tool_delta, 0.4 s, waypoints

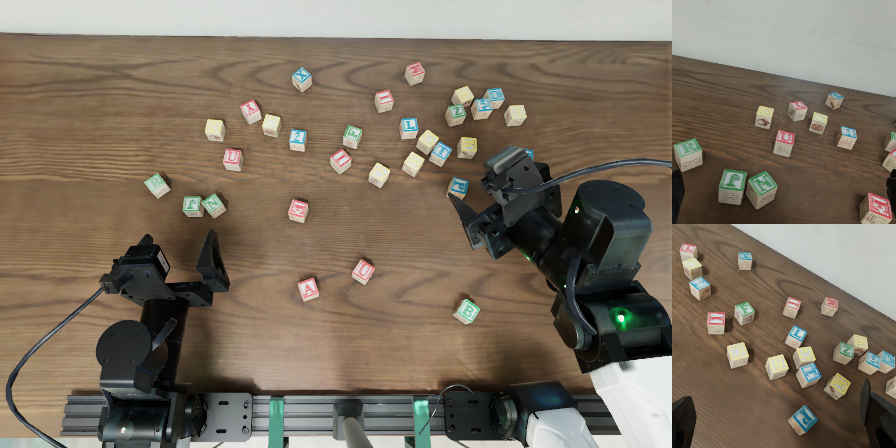R 204 536 244, -37 48 80, 82 -24 52, 78. L -213 607 182, 2 15 99, 98 -20 1, 96. Camera 787, 2 95 32, 100 -2 0

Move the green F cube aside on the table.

R539504568522484486489
